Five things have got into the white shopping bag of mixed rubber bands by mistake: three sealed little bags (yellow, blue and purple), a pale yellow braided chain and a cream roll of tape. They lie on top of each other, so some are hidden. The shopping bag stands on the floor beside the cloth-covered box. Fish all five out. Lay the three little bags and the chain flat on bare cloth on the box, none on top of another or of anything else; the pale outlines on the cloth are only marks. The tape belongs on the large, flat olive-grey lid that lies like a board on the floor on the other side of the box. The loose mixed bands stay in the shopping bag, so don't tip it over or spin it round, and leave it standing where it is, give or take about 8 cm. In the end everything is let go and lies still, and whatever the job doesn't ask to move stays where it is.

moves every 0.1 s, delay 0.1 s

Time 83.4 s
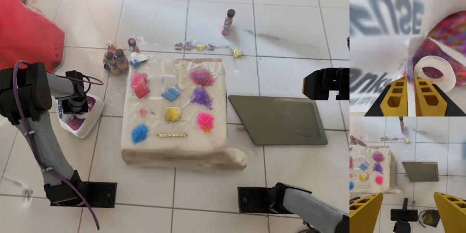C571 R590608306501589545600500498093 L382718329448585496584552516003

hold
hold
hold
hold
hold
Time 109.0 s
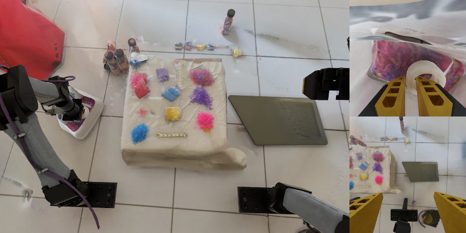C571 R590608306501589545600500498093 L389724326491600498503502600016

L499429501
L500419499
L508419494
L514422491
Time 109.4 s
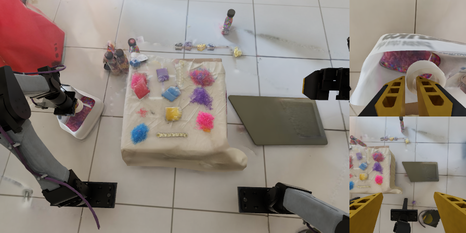C571 R590608306501589545600500498093 L388703329490599502504498600016

L516435491497500500490
L516446493
L513463494
L509475494
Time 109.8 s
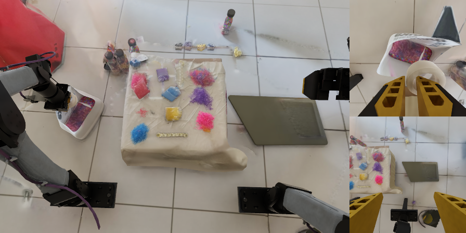C571 R590608306501589545600500498093 L391690327491600500504501600016

L505481496
L503482499
L502482501
L502482502
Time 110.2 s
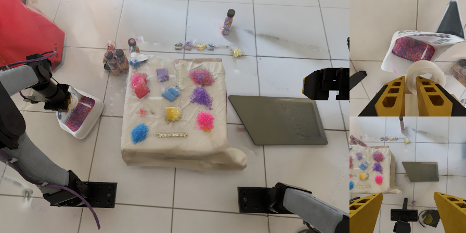C571 R590608306501589545600500498093 L392689326491600498504503600016

L502482502
L502482502
L501483503
L501486502
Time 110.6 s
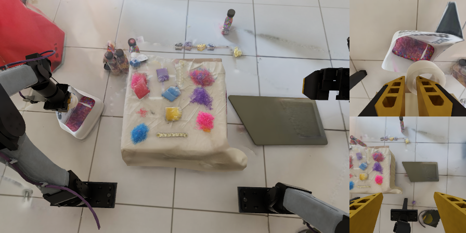C571 R590608306501589545600500498093 L392688326491600498504502600016

L501487502
L501487503
L501487503
L501487503
L501487503
L501487503
L500488503
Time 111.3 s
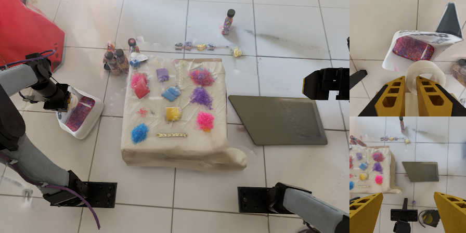C571 R590608306501589545600500498093 L392687326491600498504502600016

L500492502
L499497500
hold
hold
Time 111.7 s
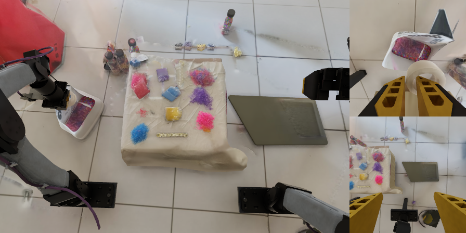C571 R590608306501589545600500498093 L392685326490599500503501600016

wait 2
R490505501502496504500 L501488500502502496490
R479509501504491509500 L501475500504504492490
R471513502506488513500 L505462500507507487490
R466511503509486514500 L509454500509510483490
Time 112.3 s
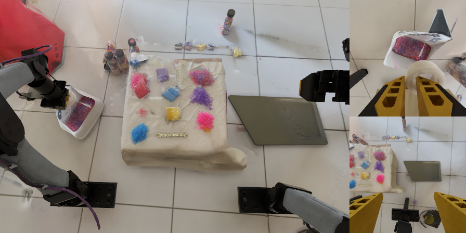C571 R587612306494590544600506501093 L393679327493600503505498600016

R468505506510486513500 L512460497508510483490
R466504507511485514500 L522465495507512481490
R465504508512484515500 L530468493506513480490
R466505507511485514500 L531471494506512480490
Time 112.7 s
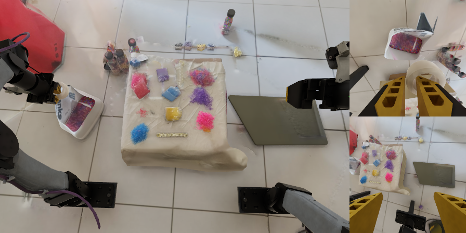C571 R579617306477585547597519512093 L395666326506599510512489599016

R464504507512484515500 L535471494508511480490
R461503507513483516500 L539472494509511480490
R466502506511485514500 L536478495508510482490
R463502506512484515500 L541482494508510481490
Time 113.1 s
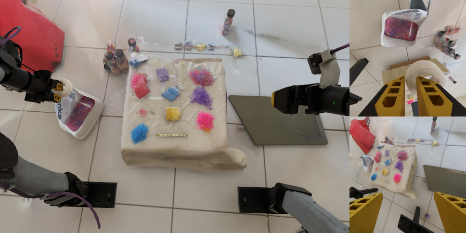C571 R570621306460579547592531525093 L403656325520597516518480596016

R460503507513483517500 L546487493508511480490
R467501504512485514500 L540493493507509483490
R465501504512484515500 L544495492507510482490
R462500505514483517500 L547496493508511481490
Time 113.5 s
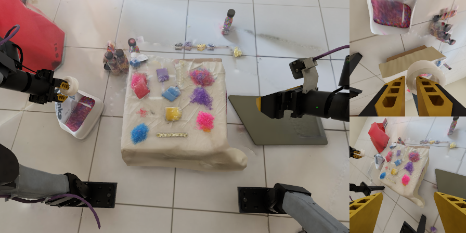C571 R560626308443568546582541539093 L413652322534592520522471593016

R455505504514481520500 L553497493509512479490
R454505503514480521500 L556496495511512478490
R454502505516480522500 L555495497513512478490
R454500505516480523500 L554495499514511478490
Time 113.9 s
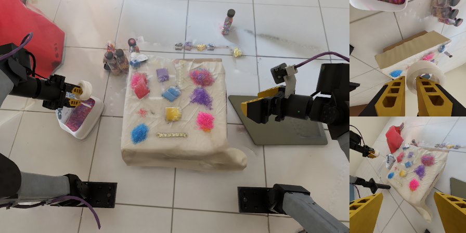C571 R550631307427556541568549555093 L426651318549585519525465590016

R454502505514480524500 L554494501515511478490
R455504506513480524500 L554493501515510477490
R456504505513480524500 L553492501514510477490
R456502504514480524500 L553491501514509477490
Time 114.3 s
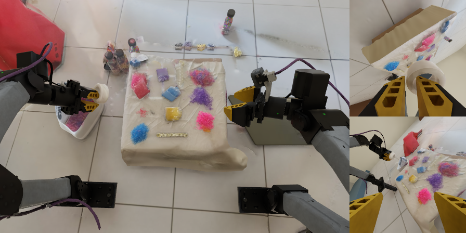C571 R537638308412536530547555569093 L441651315563575521528453583016

R457500503515480524500 L553490501514509476490
R457497502515480523500 L553489501514509476490
R462494500516481522500 L552487501514509476490
R465492498516482521500 L551486501514510476490
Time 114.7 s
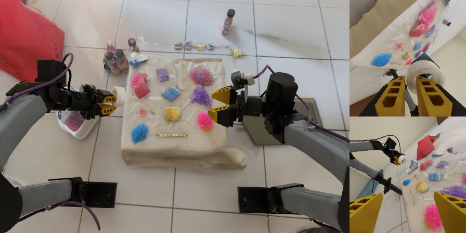C571 R523644311402515516521558579093 L458651313577560520527441576016

R477488495514486516500 L551484500514510475490
R486486493512490511500 L551483500514510475490
R493485491510493507500 L551482499515510475490
R497487492507496504500 L550480499515511475490
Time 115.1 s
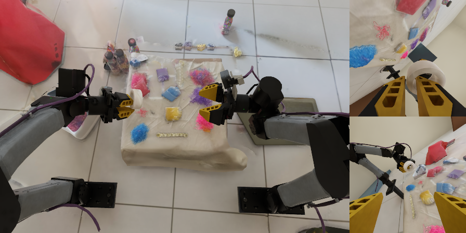C571 R519643311401504509510552585093 L470652311586547518522433571016

R498495492504496502500 L549478499516511475490
R498499493501497501500 L547480499516512476490
R498500493500497501500 L534484499512509481490
R498501494 L529484497512509483490
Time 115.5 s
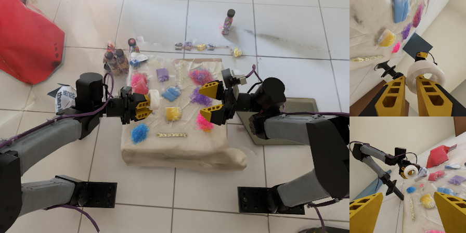C571 R519641311400502508508550586093 L485649310594529515513423563016

R498501494 L525484496512508484490
R498502494 L525488492511509485490
R498503494 L521492490510509487490
R498503494 L517491491510508489490
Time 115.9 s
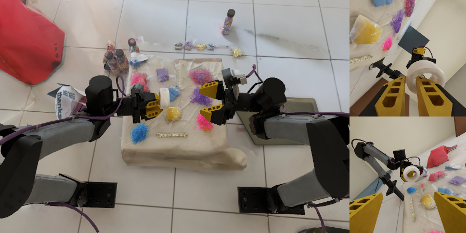C571 R519641311400502508508550586093 L492648310597519513508420559016

R498503494 L513491492510507490490
R498503494 L511493491509507492490
R498503494 L510496491508506492490
R498503494 L510497491507506493490
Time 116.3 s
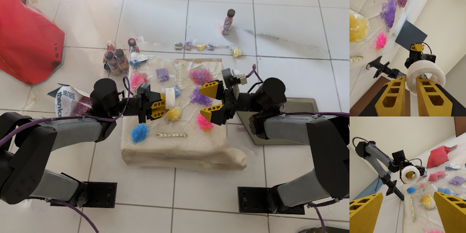C571 R519640311400502508508550586093 L496646310599513511505417556016

R498504495 L510498492507506493490
R499504496 L507497493507505494490
R499503498 L504497494507504495490
R500503499 L502496495507504496490
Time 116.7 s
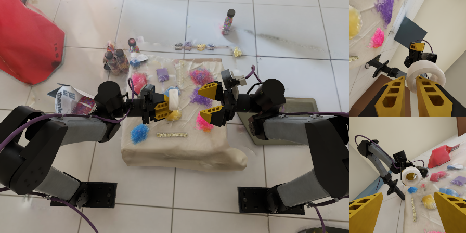C571 R518641310400501506506550587093 L498646309599510508503416555016

R500503499 L501497495507503496490
R500503499 L501499495506503497490
R500503500 L501499495506503497490
R500503500 L501500495505503497490
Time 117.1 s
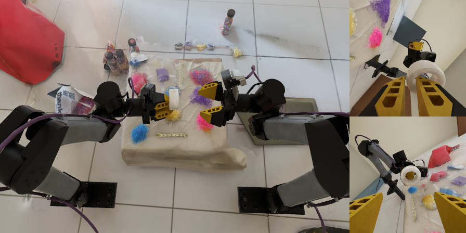C571 R518641310400501506506549587093 L498646309599509508503416554016

R500503500 L501501495505503497490
R500503500 L501501495505503497490
R500503500 L501501495505503498490
R500502500 L500501495505503498490
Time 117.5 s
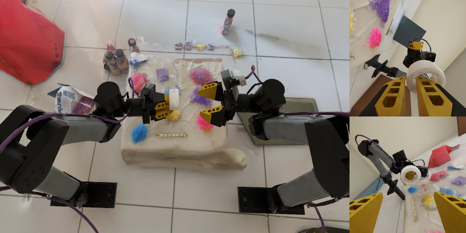C571 R518641310400501506506550586093 L498646309599508508503416554016

L500501495505503498490
L500501495505503498490
L500501495505503498490
L500501495506503498490
L500501495505503498490
L500500495505503498490
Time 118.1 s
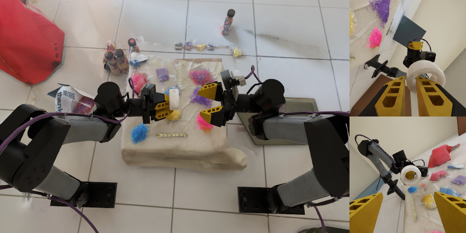C571 R518641310400501506506550586093 L499646309599508508502416554016

L500498494505503498490
L500498494505503498490
L500499494505503498490
L500499494505503498490
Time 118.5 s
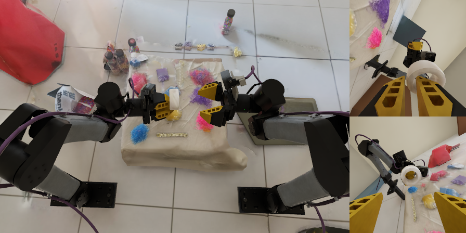C571 R518641310400501506506550586093 L499646309599508509502415553016

L500499494504503499490
L500499494504503499490
L500500494504503499490
L500500494504503499490
L500499494504503499490
L500499494504503499490
L500500494504503499490
R494500500500500500493 L500500494504503499490
R489501501500499500493 L500499494504503499490
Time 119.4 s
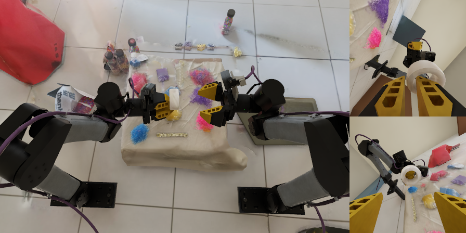C571 R518641310400501506506550586090 L499646309599508509502415553016

R484501502 L500499494504503499490
R483500505501499499500 L500499494504503499490
R477497510 L500500494504503499490
R473494515502503500500 L500500494504503499490
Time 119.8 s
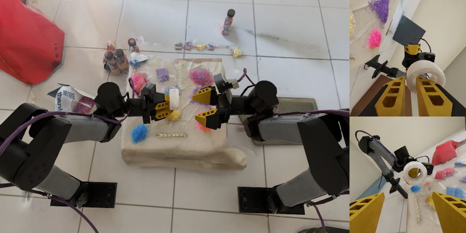C571 R512642307400502500501552586087 L499646309599508508502415553016

R478496516502504500500 L500500495504503499490
R481497516502505500500 L500500495503503499490
R483497517501506500500 L500499495503502499490
R482496516502505500500 L500500496503502499490
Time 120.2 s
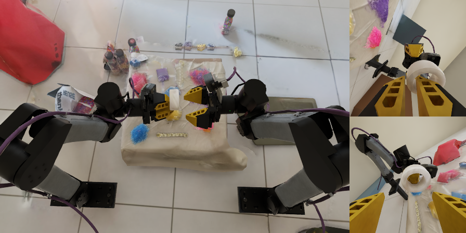C571 R506643307400502500501552586087 L499646309599508508502415553016

R485496515502505500500 L500500496503502499490
R488496515502505500500 L500500496503502499490
R489496515502505500500 L500500496503502499490
R488495515502504500500 L500500496503502499490
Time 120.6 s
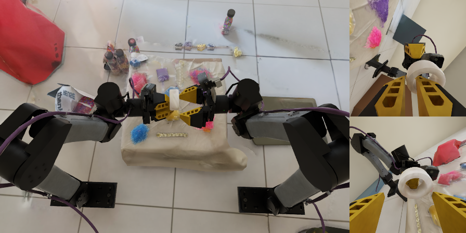C571 R503643308400503500502552586087 L499646309599507507502415552016

R489495514502504500500 L500500496503502499490
R490495514502504501500 L499500497
R491496513502504501500 L499501498
R492495513502504501500 L499501498
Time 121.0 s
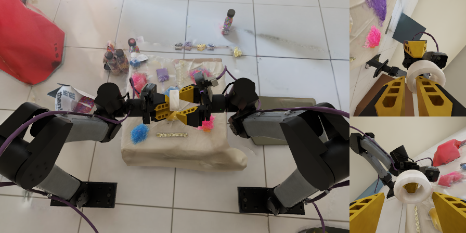C571 R501644308400503501502552585087 L499645308600506506502414550016

R492492513503504501500
R494491513504503501500 L499502499
R495491513503503501500
R496493512503503501500
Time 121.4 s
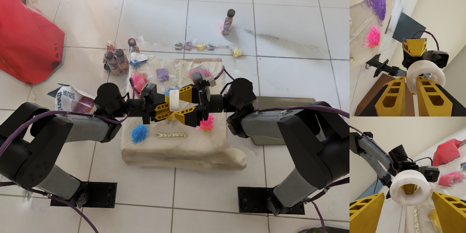C571 R500644309400503501502552585087 L499645308600506506502413550016

R496494511502503501500
R496494511502503501500
R496494511502503501500
R496493511503503501500
R496493511503503501500
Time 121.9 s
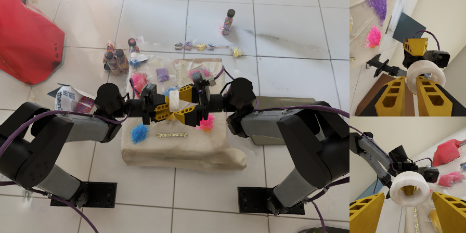C571 R499644309400503501502552586087 L499646308600506506503413550016

R497494509502503501500
R498496507502503500500
R498496507
R498496507
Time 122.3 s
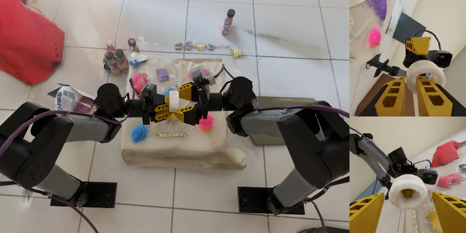C571 R499643310400503502503551586087 L499646308600506506503413550016

R498496506
R498496506
R498496506
R498496506
R498496506
R498495505
R499496504
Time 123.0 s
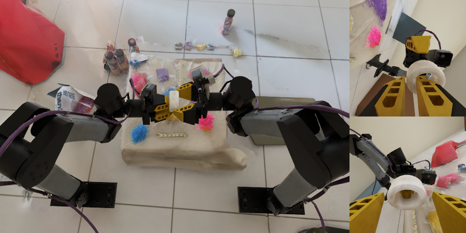C571 R499643311400503503504551586087 L499646308600506506503413550016

R499497502
R500497501
R500497501
R500497501
